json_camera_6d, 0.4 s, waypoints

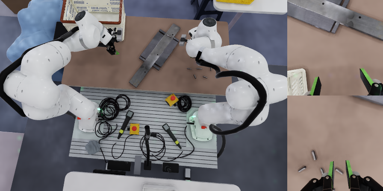R 345 -286 1222, 0 26 97, 24 -94 25, 28. L -170 -317 1161, 41 23 88, 0 97 -26, 88. Camera 1182, 1 -25 -97
{"right": {"position": [0.345, -0.286, 1.222], "rotation": [-0.970, -0.233, 0.066, 0.242, -0.938, 0.250], "gripper": 0.028}, "left": {"position": [-0.170, -0.317, 1.161], "rotation": [0.911, -0.109, -0.398, 0.003, 0.966, -0.258], "gripper": 0.088}}

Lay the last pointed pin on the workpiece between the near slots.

{"right": {"position": [0.406, -0.205, 1.226], "rotation": [-0.997, -0.079, 0.021, 0.082, -0.963, 0.258], "gripper": 0.028}, "left": {"position": [-0.170, -0.317, 1.161], "rotation": [0.911, -0.109, -0.398, 0.003, 0.966, -0.258], "gripper": 0.088}}
